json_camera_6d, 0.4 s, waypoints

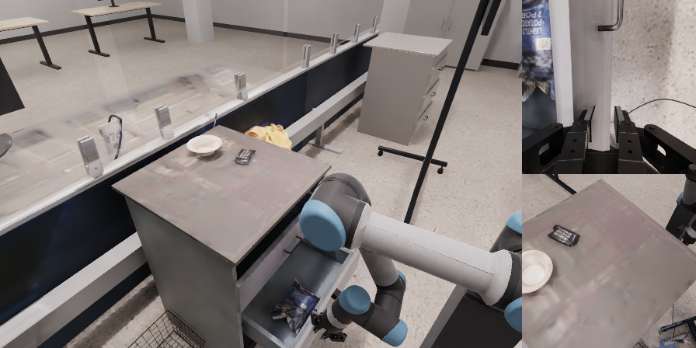R 206 544 1064, -21 68 70, 78 55 -31, 21. Camera 1511, -2 -81 -59
{"arm": {"position": [0.206, 0.544, 1.064], "rotation": [0.595, -0.479, 0.645, 0.776, 0.551, -0.306], "gripper": 0.021}}

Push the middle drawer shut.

{"arm": {"position": [0.177, 0.531, 1.083], "rotation": [0.594, -0.481, 0.645, 0.759, 0.601, -0.252], "gripper": 0.021}}
